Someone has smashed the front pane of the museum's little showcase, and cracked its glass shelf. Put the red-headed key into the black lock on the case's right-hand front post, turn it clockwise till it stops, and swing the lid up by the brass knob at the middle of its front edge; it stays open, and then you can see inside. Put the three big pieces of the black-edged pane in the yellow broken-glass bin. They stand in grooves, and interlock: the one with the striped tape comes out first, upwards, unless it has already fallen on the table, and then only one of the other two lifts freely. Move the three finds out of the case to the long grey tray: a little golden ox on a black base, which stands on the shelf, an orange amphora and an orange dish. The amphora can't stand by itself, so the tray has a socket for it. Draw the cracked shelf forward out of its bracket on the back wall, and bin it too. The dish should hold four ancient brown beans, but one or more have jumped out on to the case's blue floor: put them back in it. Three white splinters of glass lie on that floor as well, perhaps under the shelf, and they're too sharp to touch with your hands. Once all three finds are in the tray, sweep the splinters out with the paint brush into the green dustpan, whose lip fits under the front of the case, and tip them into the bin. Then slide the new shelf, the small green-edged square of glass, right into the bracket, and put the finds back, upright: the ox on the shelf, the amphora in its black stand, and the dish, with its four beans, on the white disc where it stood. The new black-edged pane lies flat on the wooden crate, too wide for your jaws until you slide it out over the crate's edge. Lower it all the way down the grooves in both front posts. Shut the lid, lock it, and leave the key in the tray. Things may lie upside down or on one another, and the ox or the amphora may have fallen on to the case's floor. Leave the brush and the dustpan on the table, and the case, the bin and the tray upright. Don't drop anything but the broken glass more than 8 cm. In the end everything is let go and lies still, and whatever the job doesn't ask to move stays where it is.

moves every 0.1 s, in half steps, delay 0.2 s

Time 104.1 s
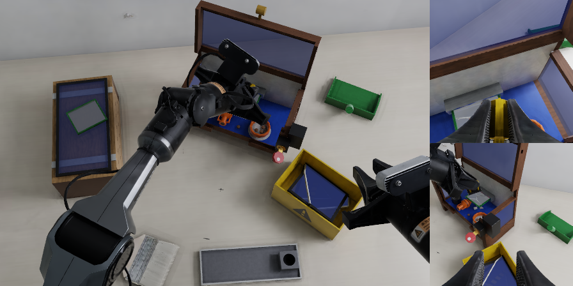C564 R558672323468548581593498538027 L521701376550565556575500433015

L526472424503502494500
L526470424503500492500
L524472422503500492500
L521478420501500492500
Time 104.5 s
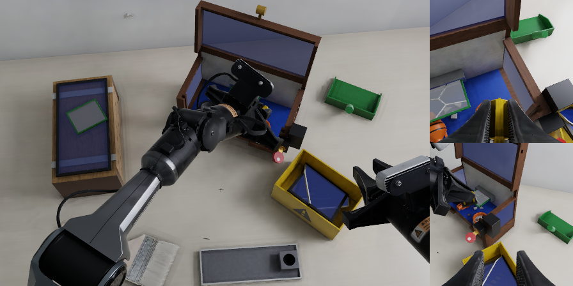C564 R558672323468548581593498538027 L526698362552566554572499431015

L517486419501502492500
L512496421503500494500
L512504421503500494500
L512508423503500492500
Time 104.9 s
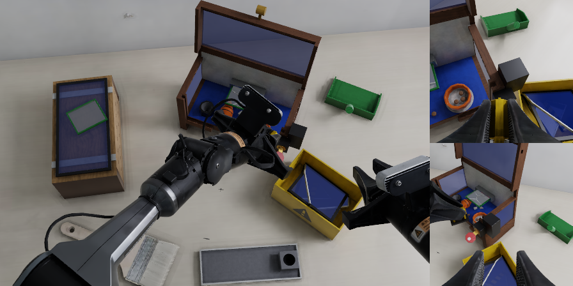C564 R558672323468548581593498538027 L529697348554566552571496430015

L508516426503500494500
L505522430
L503526430
L503534434
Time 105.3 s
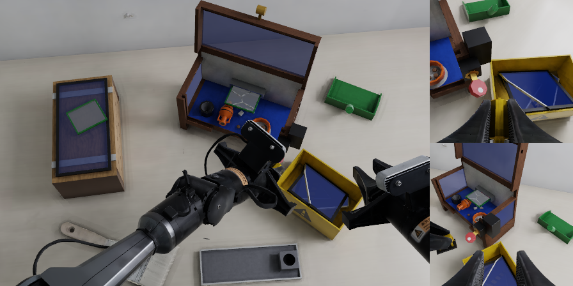C564 R558672323468548581593498538027 L530700334555566551570495429015

L501540438504500496500
L498542439506500499500
L496546443506500499500
L494548445506498497500
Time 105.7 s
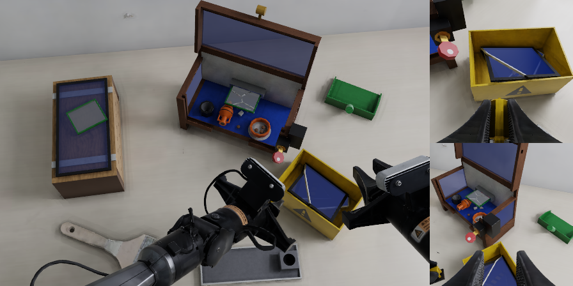C564 R558672323468548581593498538027 L530708321555567550570496429015

L493546453506498497500
L495530467506500497500
L497524474506500499500
L496524477506500499500
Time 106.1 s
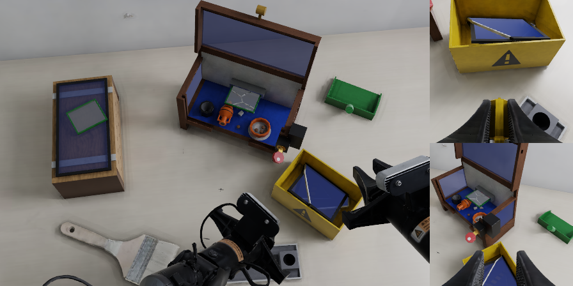C564 R558672323468548581593498538027 L528717311554567551570497429015

L494526477506500501500
L492526481
L493522487
L495518491504498498500
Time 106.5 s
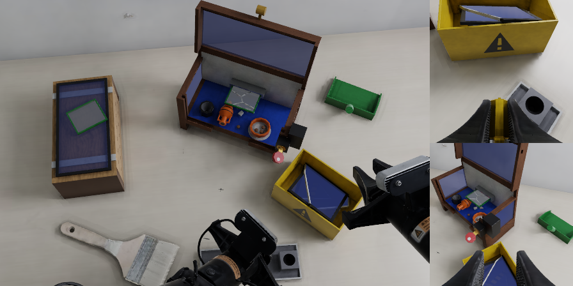C564 R558672323468548581593498538027 L527721307555566552569499428015

L495514491
L497514492
L497514492504500500500
L497514492
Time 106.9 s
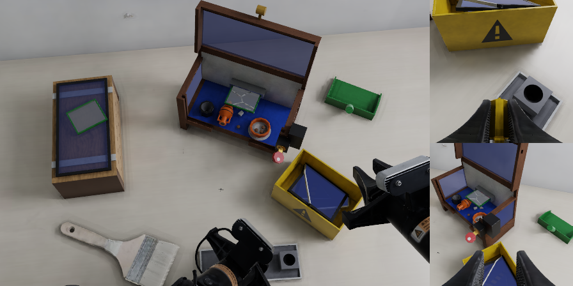C564 R558672323468548581593498538027 L526724304554565553569500428015

L497510494
L498506498
hold
L500502504
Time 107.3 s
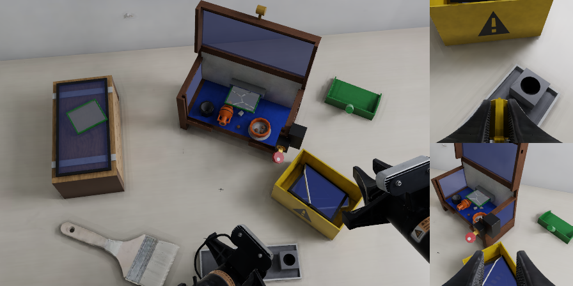C564 R558672323468548581593498538027 L526726303554565553569501427015

L500502504
L500502504
hold
hold
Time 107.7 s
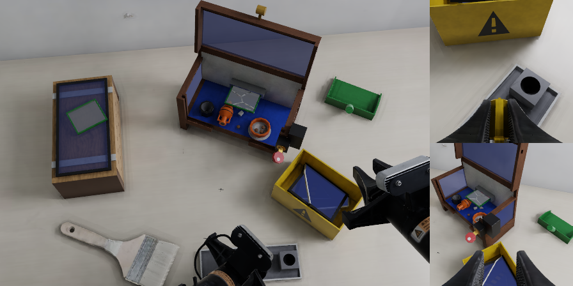C564 R558672323468548581593498538027 L526726303555565553569501428015

hold
hold
hold
L500512500
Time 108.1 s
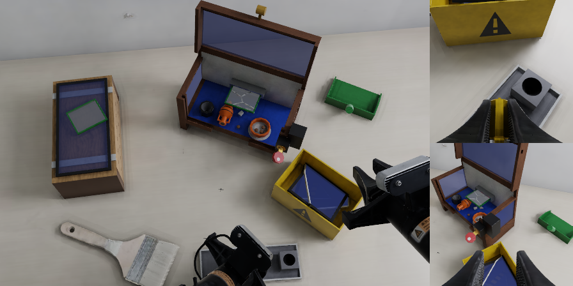C564 R558672323468548581593498538027 L526726303554565554569501428015

L500520500
L500524498
L500520498
L502514498
L502514498
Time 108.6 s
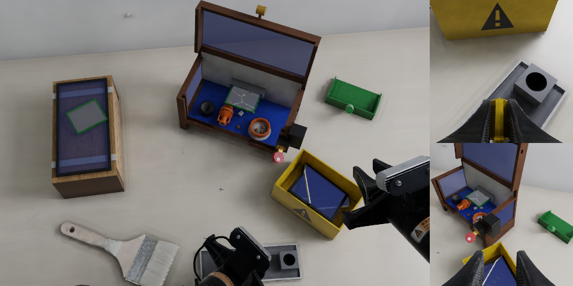C564 R558672323468548581593498538027 L525729303554565554570501429015

L502514498
L502516498
L504510498
L504504498
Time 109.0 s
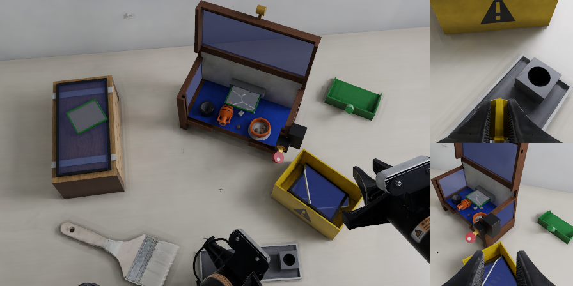C564 R558672323468548581593498538027 L525732303554565554570502429015

L502504496
L502504496
L502504496
L500504496
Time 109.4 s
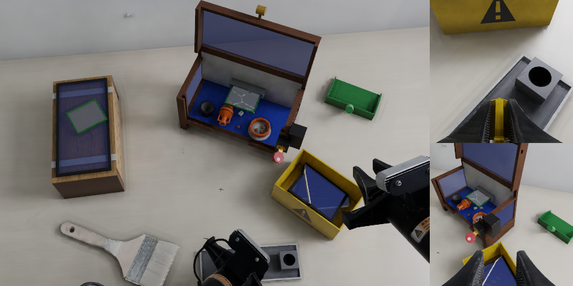C564 R558672323468548581593498538027 L525732303554564555570501429015

L500504498
hold
hold
L498502500498500500519
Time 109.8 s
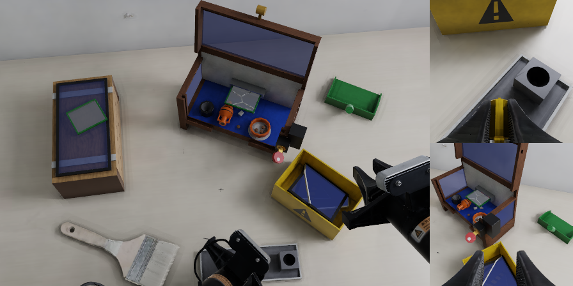C564 R558672323468548581593498538027 L525732303555564554570501428015

L498502500500500500519
L498500500500500500511
hold
L500496502
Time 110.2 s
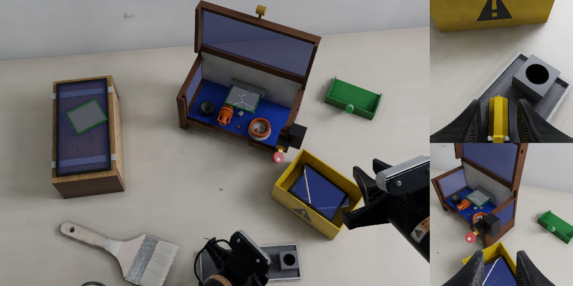C564 R558672323468548581593498538027 L525733303555565554569501428032

L500496502
hold
hold
hold
L502496500
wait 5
R489504509501492486500 L491470493
R476508518503484472500 L479444486
R478506516503486474500 L479450486
R480512518501488474500 L468452497498496500500
R480514518499488474500 L455452505496492498500
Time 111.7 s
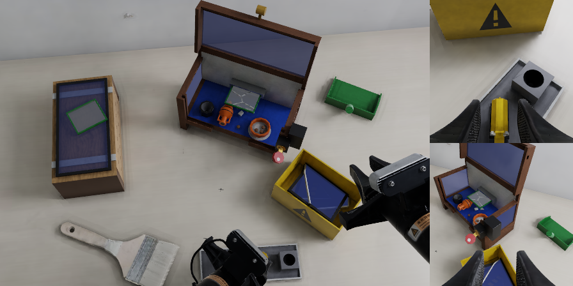C564 R556671324467548581590490542027 L524727302556563554569501428032

R478516520499486470500 L446444512494490495500
R486516515498490478500 L459462512496492498500
R489518513496490477500 L455464511496492498500
R486518515497490474500 L447460510496492498500
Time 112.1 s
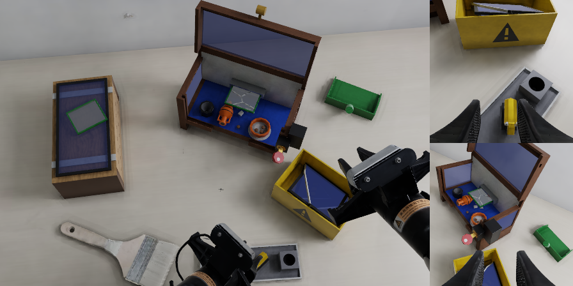C564 R553671327468550580585477548027 L518717302556562556572498430032

R482520516499486468500 L436450513496490496500
R489518513499490474500 L453464509498494498500
R489520513499490474500 L451466505498492498500
R486520515497490472500 L443464504498490498500
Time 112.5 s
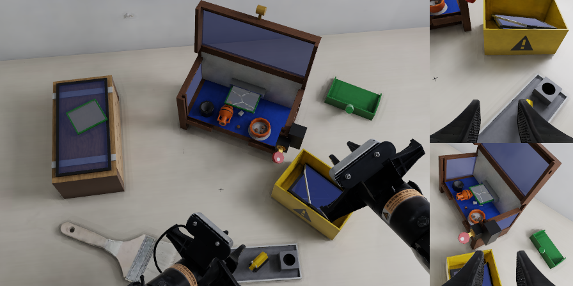C564 R550672329469554578578467553027 L510709305555560558575496434032

R484520518499486468500 L431458507498488496500
R491520513499490474500 L447470504498492498500
R489520513499490474500 L445472502500490500500
R486522515497490472500 L438470501500488500500
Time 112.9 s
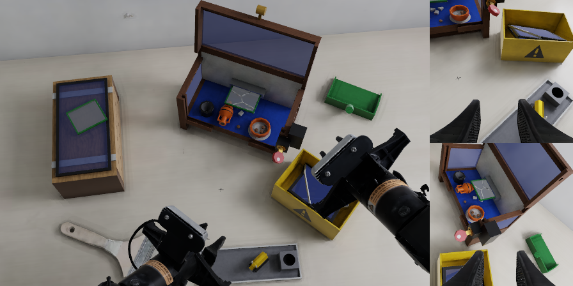C564 R547674332471557577569457558027 L501701306553558562579494438032

R484522516497488468500 L425462502502486500500
R491520513499490474500 L443474502500490500500
R491520513499490474500 L444474500500488500500
R488522515499490472500 L436472501500486500500
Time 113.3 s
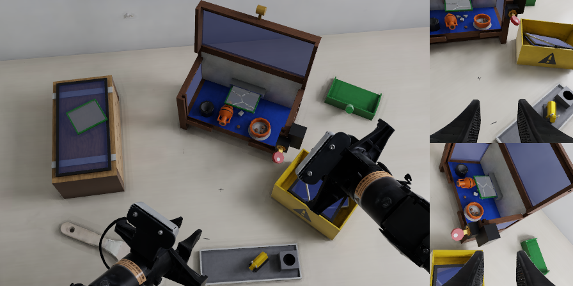C564 R544675334473560576559448562027 L491695307550555566582494443032

R486524517499488468500 L423466502502482500500
R493522513499490474500 L444478500502486502500
R493522513499490472505 L444478500502486502500
R490522515499490470505 L435474503502482502500
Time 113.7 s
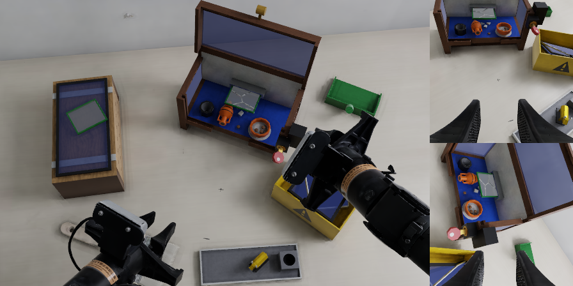C564 R541677337476562575548440564027 L481688307545553572587493451032

R486524517499488468500 L421466504504478502500
R493522513499492474500 L441474504502484502500
R493522513499490474500 L443470504504482504500
R490524515499490470500 L437460505505480507500
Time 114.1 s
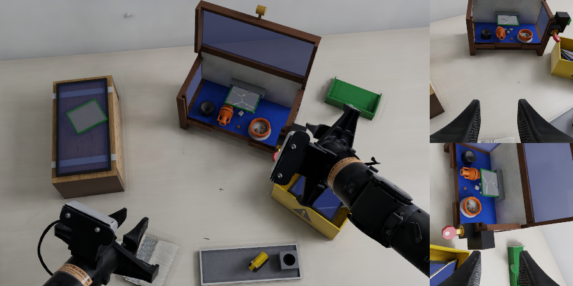C564 R538678339479564574535434566032 L470684308537552577591495459032

R486526517499488468500 L425450506508474505500
R493524513499492474500 L441460506506480503500
R493524513501492474500 L441462504504480502500
R492524515501490470500 L436458501504478504500
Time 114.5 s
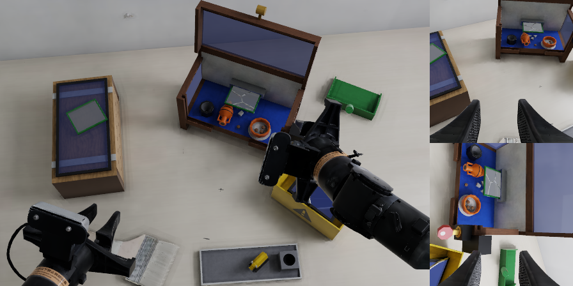C564 R535680342482565574521429568032 L460679308527550582595499470032

R488526517502488466500 L426452500506474505500
R495524513499490472500 L446462500506480505500
R490528517499488468500 L468476501504488504500
R484532522500486460500 L488488501
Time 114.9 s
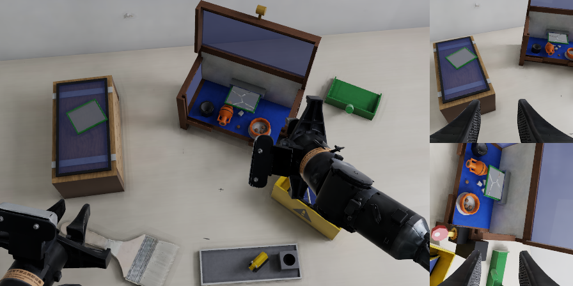C564 R532682344485566574507426567032 L449673309515548587598501482032

R477540528503482452500 L494492501
R477544528504480448500 L498492502
R479544530504478448500 L498492502
R479544530504478448500 L498492502
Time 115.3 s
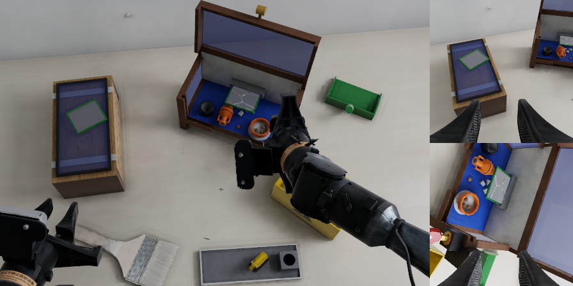C564 R528686348491567574486426565032 L446672309511547587599503486032

R479544530504480448500 L500492502
R479546530506480448500 L500496502
R481546528505482450505
R481546528505482450505
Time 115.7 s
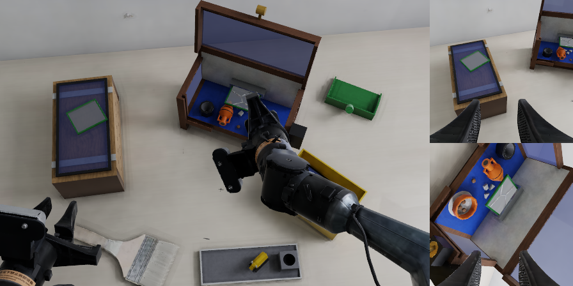C564 R522693353497566575459431559032 L446670309511547588599503486032

R481544528503482450500
R483544528505482452500
R485542527505482454500
R485542527505484454500
